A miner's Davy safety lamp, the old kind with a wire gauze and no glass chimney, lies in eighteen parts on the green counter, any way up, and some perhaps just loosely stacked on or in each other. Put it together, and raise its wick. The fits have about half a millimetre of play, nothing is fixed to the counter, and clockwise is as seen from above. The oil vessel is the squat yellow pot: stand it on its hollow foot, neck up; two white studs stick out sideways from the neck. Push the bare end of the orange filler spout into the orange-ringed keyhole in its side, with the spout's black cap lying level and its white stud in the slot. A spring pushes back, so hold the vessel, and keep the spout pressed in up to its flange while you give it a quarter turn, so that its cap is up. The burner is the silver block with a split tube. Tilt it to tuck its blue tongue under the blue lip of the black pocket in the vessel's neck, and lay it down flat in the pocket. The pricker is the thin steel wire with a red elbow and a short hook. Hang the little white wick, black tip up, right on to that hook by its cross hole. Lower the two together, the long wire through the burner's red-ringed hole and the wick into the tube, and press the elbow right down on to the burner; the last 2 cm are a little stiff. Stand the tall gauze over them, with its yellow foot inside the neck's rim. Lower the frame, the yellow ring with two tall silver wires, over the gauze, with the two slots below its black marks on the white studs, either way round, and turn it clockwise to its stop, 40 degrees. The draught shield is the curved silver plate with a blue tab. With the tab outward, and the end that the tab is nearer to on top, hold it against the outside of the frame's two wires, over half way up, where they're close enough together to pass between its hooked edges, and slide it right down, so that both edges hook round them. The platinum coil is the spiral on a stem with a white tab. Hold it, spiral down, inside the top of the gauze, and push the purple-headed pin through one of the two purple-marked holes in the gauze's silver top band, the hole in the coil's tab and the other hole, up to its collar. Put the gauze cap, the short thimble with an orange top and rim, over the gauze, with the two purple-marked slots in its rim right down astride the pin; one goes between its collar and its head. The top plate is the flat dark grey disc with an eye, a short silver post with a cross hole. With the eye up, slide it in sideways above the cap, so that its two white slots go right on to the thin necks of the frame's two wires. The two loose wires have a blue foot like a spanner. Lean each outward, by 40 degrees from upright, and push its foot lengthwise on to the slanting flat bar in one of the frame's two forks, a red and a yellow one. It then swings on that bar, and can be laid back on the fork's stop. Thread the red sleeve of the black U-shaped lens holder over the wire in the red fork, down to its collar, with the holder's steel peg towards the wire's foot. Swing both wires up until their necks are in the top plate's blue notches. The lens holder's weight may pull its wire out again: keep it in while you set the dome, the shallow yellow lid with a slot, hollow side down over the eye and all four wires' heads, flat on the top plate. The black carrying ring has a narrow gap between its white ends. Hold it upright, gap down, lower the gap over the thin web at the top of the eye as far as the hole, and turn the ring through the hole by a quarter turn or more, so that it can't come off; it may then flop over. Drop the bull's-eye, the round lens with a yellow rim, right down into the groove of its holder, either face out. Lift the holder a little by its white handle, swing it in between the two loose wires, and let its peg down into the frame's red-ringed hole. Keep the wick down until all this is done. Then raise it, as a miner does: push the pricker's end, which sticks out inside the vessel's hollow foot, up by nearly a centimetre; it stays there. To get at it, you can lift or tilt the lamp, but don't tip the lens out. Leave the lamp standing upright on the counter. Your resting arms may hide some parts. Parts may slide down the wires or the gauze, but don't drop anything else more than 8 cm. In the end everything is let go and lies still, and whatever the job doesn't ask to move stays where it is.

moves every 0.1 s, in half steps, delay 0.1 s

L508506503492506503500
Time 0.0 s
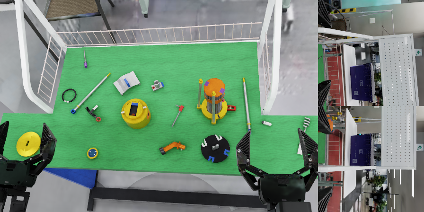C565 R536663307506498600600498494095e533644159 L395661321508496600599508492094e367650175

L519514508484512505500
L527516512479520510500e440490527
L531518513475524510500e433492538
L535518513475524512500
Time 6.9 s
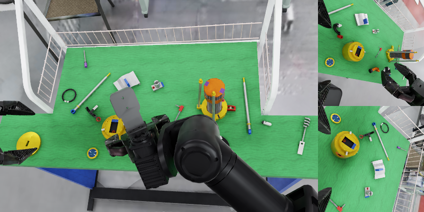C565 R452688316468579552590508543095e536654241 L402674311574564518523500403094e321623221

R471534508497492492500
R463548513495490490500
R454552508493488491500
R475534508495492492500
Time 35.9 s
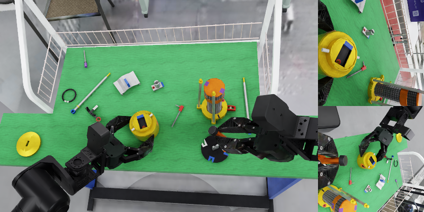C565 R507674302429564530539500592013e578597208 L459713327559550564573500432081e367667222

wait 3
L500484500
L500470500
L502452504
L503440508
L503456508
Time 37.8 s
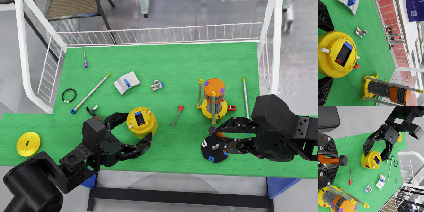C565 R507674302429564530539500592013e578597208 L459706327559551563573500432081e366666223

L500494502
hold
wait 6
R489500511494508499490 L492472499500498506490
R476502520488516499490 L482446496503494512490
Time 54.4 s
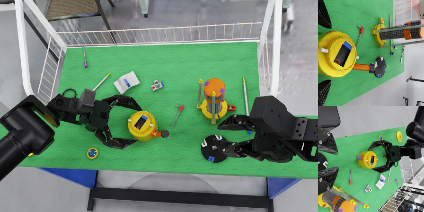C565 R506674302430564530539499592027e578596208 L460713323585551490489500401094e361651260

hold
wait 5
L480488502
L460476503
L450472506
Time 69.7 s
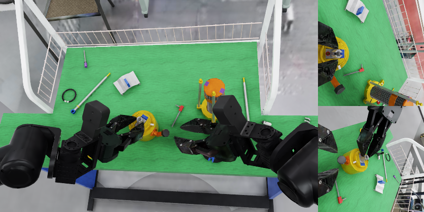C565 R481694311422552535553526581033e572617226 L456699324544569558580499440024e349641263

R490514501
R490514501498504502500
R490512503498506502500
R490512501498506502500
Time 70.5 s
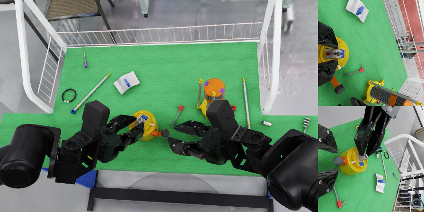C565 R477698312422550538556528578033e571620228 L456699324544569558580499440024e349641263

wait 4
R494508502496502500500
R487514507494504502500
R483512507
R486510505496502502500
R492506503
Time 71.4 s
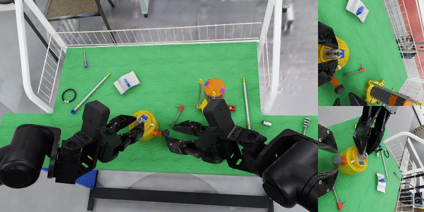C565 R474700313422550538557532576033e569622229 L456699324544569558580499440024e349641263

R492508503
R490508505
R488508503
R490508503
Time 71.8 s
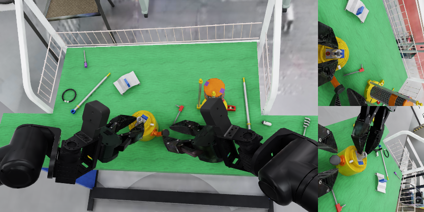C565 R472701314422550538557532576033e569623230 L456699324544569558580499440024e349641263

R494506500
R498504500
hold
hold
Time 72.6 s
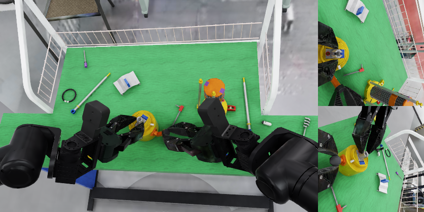C565 R472702314422551537557532576021e568624231 L456699324544569558580499440024e349641263

R498498500500500500481
R498496502500500500481
R498496500
hold
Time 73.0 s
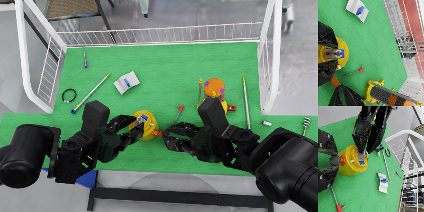C565 R472702314422551537557532575021e568624231 L456699324544569558580499440024e349641263

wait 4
R496498500508500495490
R496498498513500491490
R496496494517500491490
R496496494517500489490
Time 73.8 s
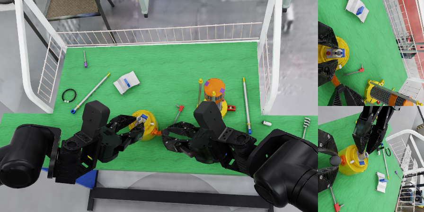C565 R472702314426552542559522578021e569624230 L456699324544569558580499440024e349641263

R494498495515500489490
R493498493515498489490
R493498493517498489490
R493498493517500489490
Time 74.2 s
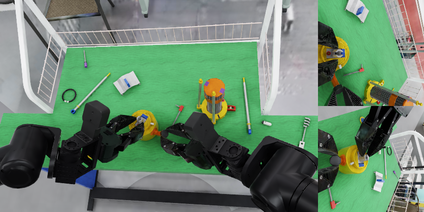C565 R471702313430553548560507580021e569623229 L456699324544569558580499440024e349641263

R493498493515500491490
R493498493515500491490
R496498496509500493490
R496500498
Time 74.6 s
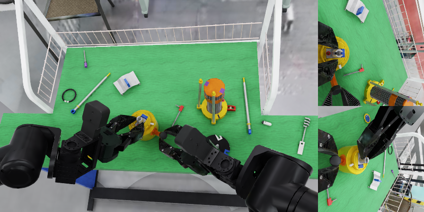C565 R471701313434553554561495579021e569623228 L456699324544569558580499440024e349641263

R498500498
hold
R500500500500500500516
R500500500500500500516
R500500500500500500514
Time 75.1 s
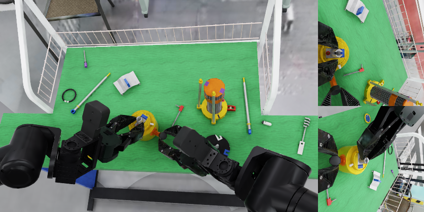C565 R470701312434553554561495579029e569623228 L456699324544569558580499440024e349641263

R500500500500500500507
hold
hold
hold
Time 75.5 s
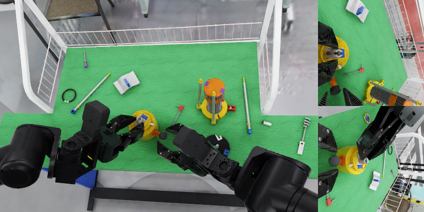C565 R470701312434553554561495579036e570622227 L456699324544569558580499440024e347640262

R515488489 L489484487
R532476475 L480470476
R530478477500498496500 L472464474500504498500
R519482484499492492500 L468464477500508498500
R508490497501486486500 L451468484502516500500
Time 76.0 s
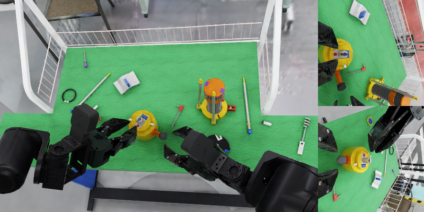C565 R476698308435556551558494581036e572618224 L450693319546569556579498438024e340634259

R507496509502482480500 L443470489504526498500
R499496510503484484500 L442474499504522500500
R499494512503484484500 L446474497504520500500
R501500510500480480500 L441470493504524500500
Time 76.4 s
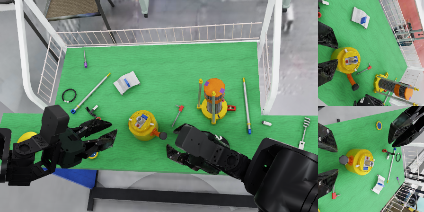C565 R477699308437564543547487587036e572616227 L439688316556567548566498425024e329622252

R499494514503482484500 L442474497504522502500
R501496514503482484500 L444472497504522502500
R505502512502480482500 L439472493504524502500
R503500514503482484500 L442476499504522502500
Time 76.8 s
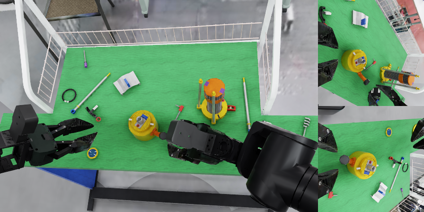C565 R477698311440572535531480593036e571616232 L426683314564567539552501414024e321609243

R503502510501482484500 L444476497502522500500
R503502510501480484500 L436474497502522500500
R505502512503482484500 L434476500502520500500
R505504512503482484500 L434476501502520498500
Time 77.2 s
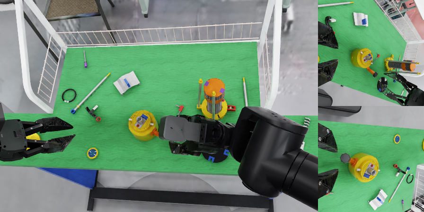C565 R478698312445579527513476596036e569615238 L413677311571566526534501406024e318599235

R503504510501480484500 L432476502500522496500
R505504512501482484500 L428480502498520496500
R507506513502478482500e484506527 L456488506500510498500
R507508513502472478500e481504532 L483498507
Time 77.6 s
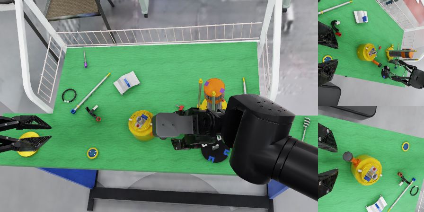C565 R479700314453586519493475597036e566615244 L403674311575564517523500403024e317595231

R503506516502470480500
R503504518502468480500
R507508517502468478500
R505508518502468478500
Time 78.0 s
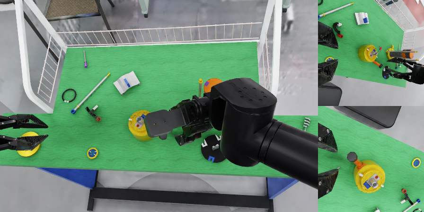C565 R480701317463592510467477591036e561614252 L403674311575564517523500403024e317594231

R505510518502468480500
R505510518502468480500
R508512519502470480500
R506512520502468480500
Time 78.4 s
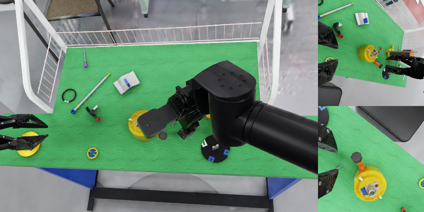C565 R480703320475597504443482580036e554612260 L403674311575564517523500403024e317594231

R506512522502468480500
R504512522502468480500
R504512524500470480500
R504510522499474484500e458506530
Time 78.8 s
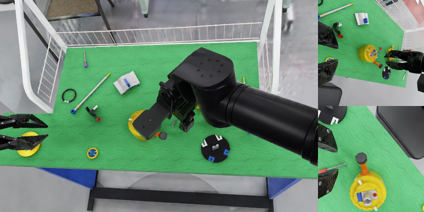C565 R480705324488599501424491564036e547611266 L403674311575564517523500403024e317594231

R504508520501480488500e470508521
R501506516499486492500
R499504514499486490500
R501504518499488490500
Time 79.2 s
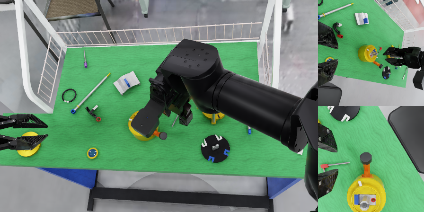C565 R480706327494600499417496556036e541612270 L403674311575564517523500403024e317594231

R499504516499486490500
R503504514499488492500
R503502508500494496500
R504502504
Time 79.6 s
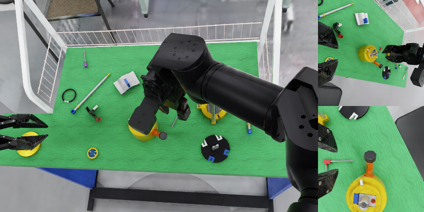C565 R479706329499600499413500550036e537611273 L403674311575564517523500403024e317594231

hold
hold
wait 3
R500516500500500500480
R498528500500500500480
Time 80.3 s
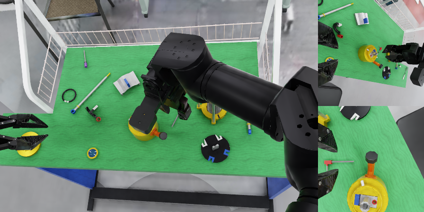C565 R480707330499600499413500549032e536612273 L403674311575564517523500403024e317594231

R496532498498500500485
R496526498498500502494
R498522498
R500520498
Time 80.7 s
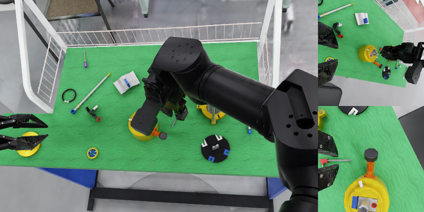C565 R479712330499600498413500549017e534614274 L403674311575564517523500403024e317594231

R498518498
R498516498
R500518498
R498514496
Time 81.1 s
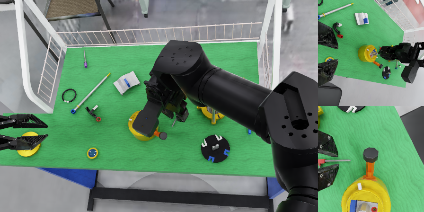C565 R479715330499600498413500549017e533615274 L403674311575564517523500403024e317594231

R500508496
R498504498
hold
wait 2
R500502500500500500484
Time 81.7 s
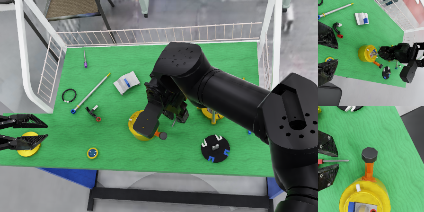C565 R479716330499600498413500549014e533616274 L403674311575564517523500403024e317594231

R500502500500500500484
R500502500500500500490
R502502498
hold
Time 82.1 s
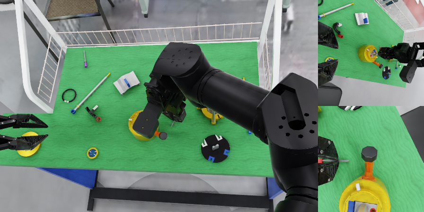C565 R479716330499600498413500549003e533615274 L403674311575564517523500403024e317594231

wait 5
R502486498
R502470498
R498456502
R496448504
R496466504
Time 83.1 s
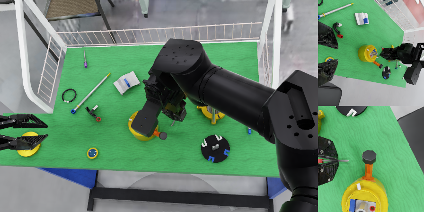C565 R479709329499600498413501549003e535613274 L403674311575564517523500403024e317594231

R496486504
R498496502
R498496500
R498496500
R498496500
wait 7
R498490498497504508498 L525506514497496492494
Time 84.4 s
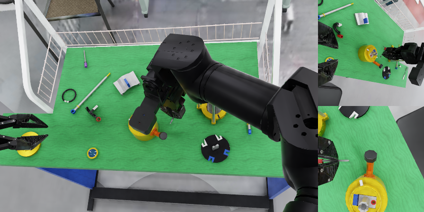C565 R479707329498600497413499550003e536612273 L404674312575563518523499403024e317597233

R498482496493510515498 L552514528497492482494
R500488500495508510498 L540514519497494486495
R498488496493508513498 L536518517495492486500
R495484492491512517498 L550518526495486482500
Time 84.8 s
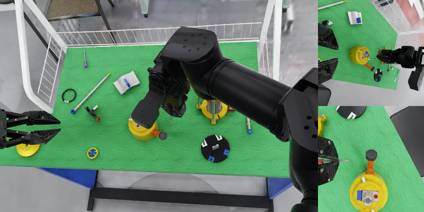C565 R478704328489599493416495554003e539611272 L411676317580556520528495404019e318602237

R502480498491514517498 L560524521492486481500
R498480494490516519498 L556522521492486479500
R497478492488518519498 L558524523492482477500
R500484496491516515498 L544522516493486483500
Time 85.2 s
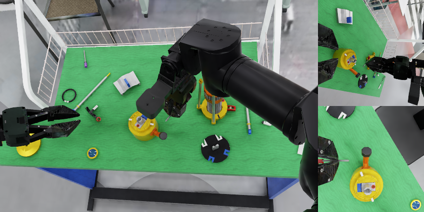C565 R478698327474596488425488566003e543612269 L426680322586543528537484409019e322613243

R500484496489518515498 L545522510493484483500
R495480490486524519498 L554522518492476477500
R499478492485528517498 L561526507490474473500
R497478492487530515498 L553526506490474475500
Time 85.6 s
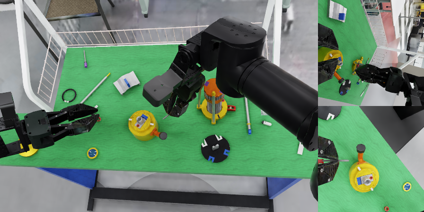C565 R477694326460590485441487579003e548613266 L437683326586529541549473417019e326623245

R491480493487530517498 L544520500490474477500
R491480493487530517498 L540516497490472477500e525560482
R492482495487530513498 L533508489490470477500e524558474
R490482495487530513498 L529502486492470479500
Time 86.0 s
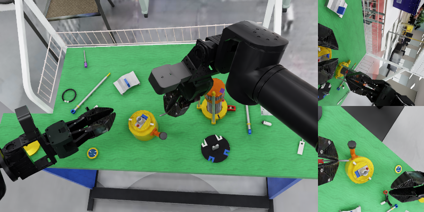C565 R476690325448584487459489591003e552613261 L444686326581519556558460429019e331633244

R488482495489532513498e524512472 L525494484492472479500
R488484495489532513498e524512470 L524490480490472477500
R482482496489532513498 L524488474490470477500
R482482498489532511498 L524484472490472477500
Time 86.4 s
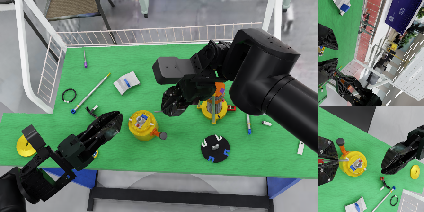C565 R474686325438578494483495598003e557614256 L448683324569510572565447445019e337644238

R480482498491532511498 L524482470488472477500
R478482500491532511498 L524480472488472477500
R478482500489532509498 L528480470488474477500
R476482502489532509498 L528482472488474477500
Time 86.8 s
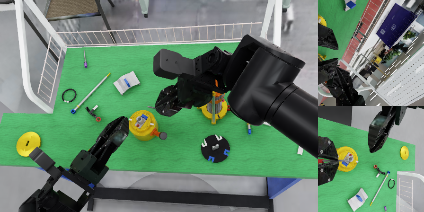C565 R469682325432573504509502600003e560614253 L453678319554506584565433464019e345653232

R472480504489532509498 L516490481493484485500e539532467
R472480504489534507498 L505502492496496496500e512510481
R470480506489532507498 L496506502
R468480507486532505498e486522505
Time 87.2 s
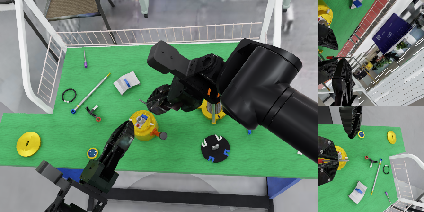C565 R464677327430570515533512594003e560615253 L456677316548505587562428470019e351658228

R469482509486530503498e481524512
R471480508490524503498
R479486510492518503498
R488494505496510502498
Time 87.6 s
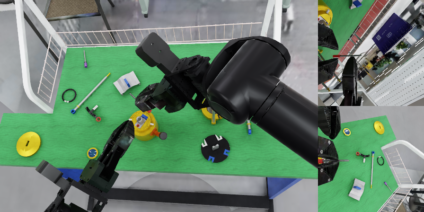C565 R458673328432570523550521584003e557618255 L456677316548506587563428470019e351658228

R492498505496510500498
R490498505494512499498
R487494507494512499498
R491494507494512499498
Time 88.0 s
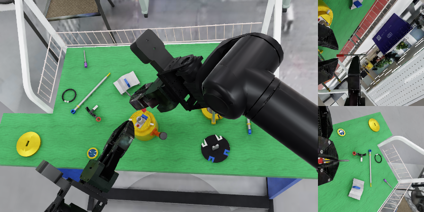C565 R456673329434571525556524580003e555619256 L456677316548506587563428470019e351658228

R491494507494512500498
R491496507494508500498
R496500504
hold
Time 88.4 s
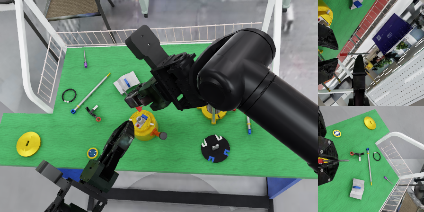C565 R455672329435572525560527576003e553620258 L456677316548506587563428470019e351658228

hold
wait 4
L505500512
L512500523
L514496527
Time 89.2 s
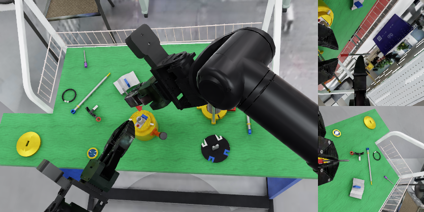C565 R455672330436572526560527575003e552620258 L457678318548507587563428471019e351659229

L510496519
L507498515
L509498515
L509498515
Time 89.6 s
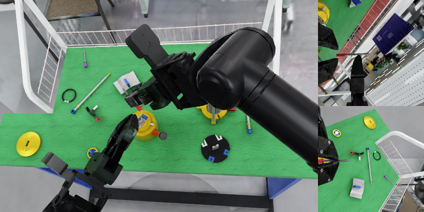C565 R455672330436572526560527575003e552620258 L459678322548506587563428471019e354660231

L507498515
L507498515
L505498512
L502498506
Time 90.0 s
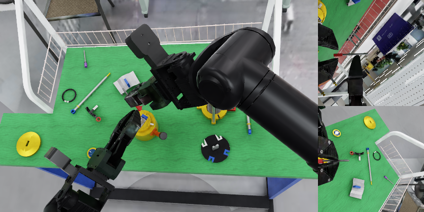C565 R455672330436572526560527575003e552620258 L459678324548506587563428471019e355660232

hold
L502496502
L502496502
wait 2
L502498500500500500481
L502500500500500500481
